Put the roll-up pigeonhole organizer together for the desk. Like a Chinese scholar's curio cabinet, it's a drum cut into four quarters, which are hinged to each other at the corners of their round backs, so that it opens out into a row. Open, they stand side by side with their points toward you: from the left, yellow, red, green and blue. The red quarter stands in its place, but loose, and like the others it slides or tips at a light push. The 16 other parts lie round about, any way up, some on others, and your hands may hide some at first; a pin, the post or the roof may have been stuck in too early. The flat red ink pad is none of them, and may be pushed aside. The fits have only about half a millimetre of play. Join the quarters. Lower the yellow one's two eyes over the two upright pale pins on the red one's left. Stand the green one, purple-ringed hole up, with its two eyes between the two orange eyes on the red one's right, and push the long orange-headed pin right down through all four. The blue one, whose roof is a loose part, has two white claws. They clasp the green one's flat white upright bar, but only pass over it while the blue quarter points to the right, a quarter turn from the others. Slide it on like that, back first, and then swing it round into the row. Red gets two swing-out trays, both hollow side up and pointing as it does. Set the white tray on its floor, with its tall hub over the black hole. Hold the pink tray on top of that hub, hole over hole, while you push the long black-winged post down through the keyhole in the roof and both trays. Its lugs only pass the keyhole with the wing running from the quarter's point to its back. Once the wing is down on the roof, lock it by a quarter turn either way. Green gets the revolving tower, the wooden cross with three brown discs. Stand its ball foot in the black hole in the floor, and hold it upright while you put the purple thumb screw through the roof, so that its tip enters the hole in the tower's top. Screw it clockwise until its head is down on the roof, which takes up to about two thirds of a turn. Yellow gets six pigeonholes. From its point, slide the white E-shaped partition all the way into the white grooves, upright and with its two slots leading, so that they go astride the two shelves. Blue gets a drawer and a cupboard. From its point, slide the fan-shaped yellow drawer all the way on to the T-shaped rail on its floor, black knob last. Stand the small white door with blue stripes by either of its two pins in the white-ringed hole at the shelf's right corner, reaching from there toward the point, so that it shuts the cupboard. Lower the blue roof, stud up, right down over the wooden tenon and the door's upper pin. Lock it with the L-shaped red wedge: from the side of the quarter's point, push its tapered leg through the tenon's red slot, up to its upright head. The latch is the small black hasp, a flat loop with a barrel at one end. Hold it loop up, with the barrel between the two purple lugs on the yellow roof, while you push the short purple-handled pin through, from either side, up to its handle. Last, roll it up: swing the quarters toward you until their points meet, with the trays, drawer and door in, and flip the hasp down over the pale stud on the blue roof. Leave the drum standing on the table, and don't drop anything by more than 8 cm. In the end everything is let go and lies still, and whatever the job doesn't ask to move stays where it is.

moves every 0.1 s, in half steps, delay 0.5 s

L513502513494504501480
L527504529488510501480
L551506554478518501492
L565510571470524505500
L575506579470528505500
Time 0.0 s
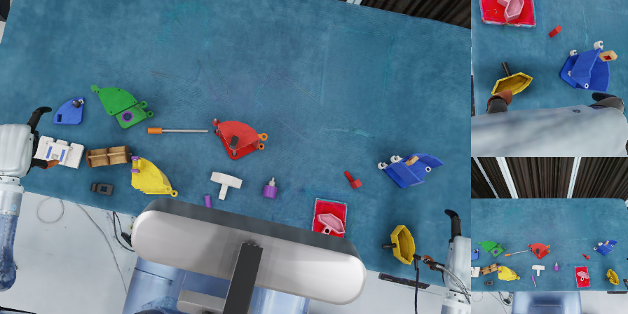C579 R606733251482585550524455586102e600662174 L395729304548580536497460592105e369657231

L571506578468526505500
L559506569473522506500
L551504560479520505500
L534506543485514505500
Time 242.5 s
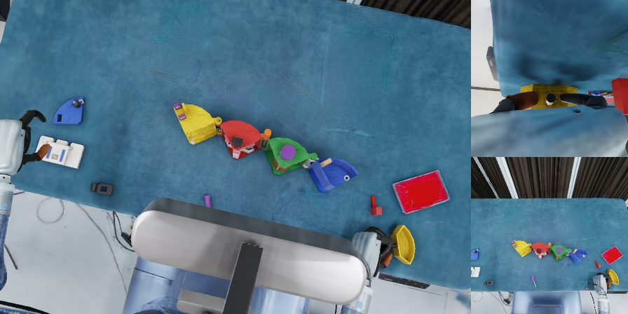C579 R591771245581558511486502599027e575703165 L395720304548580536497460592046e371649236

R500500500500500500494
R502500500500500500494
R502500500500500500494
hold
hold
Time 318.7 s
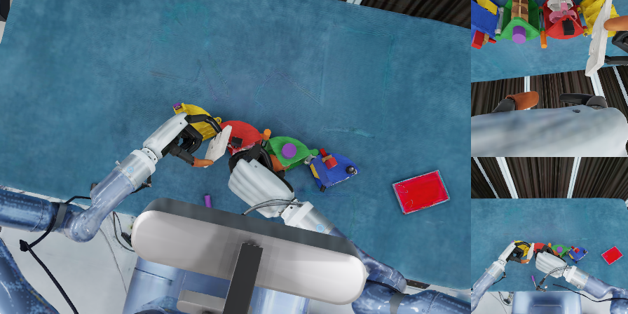C579 R508693288515568572404491528027e589634218 L488717297595513472526518595061e396651266

L508496500
hold
hold
hold
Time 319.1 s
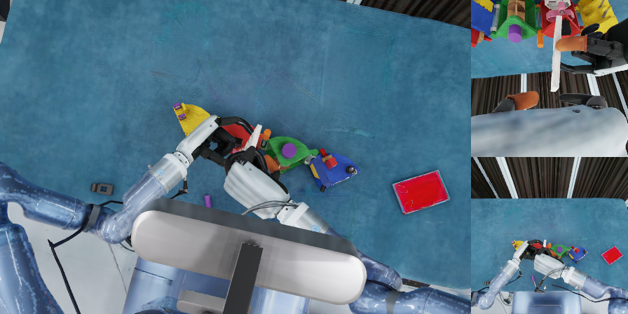C579 R506693288514567573404491526026e589635219 L503714295596496473528520594061e404661269

hold
hold
hold
hold
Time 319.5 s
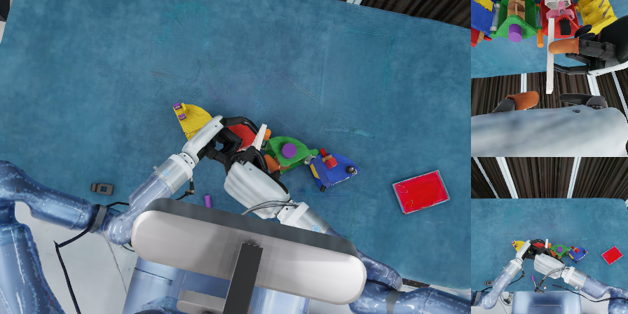C579 R507693288514566573404491526026e589636220 L505713295596493473527519594062e405663270

R499516506
R498528511500498498500
R497524507
R497520505
R497520507
R499522504
R499518504
R498514502
R498514502
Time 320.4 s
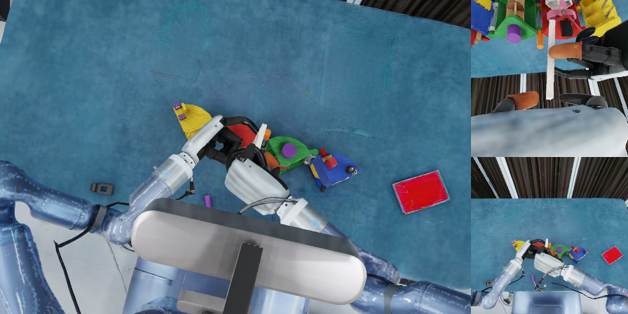C579 R507697290514566574404492525026e589638221 L505713295596493473527519594062e405663270

R498514502
R499514504
R498510502
R498506500
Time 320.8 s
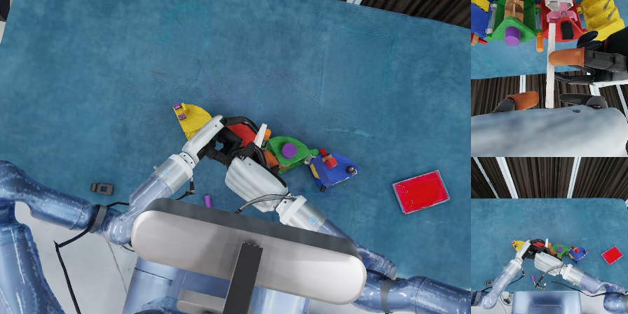C579 R507700291514566574404492525026e589642222 L505713295596493473527519594062e405663270

R498504498
R498502498
R498502498
hold
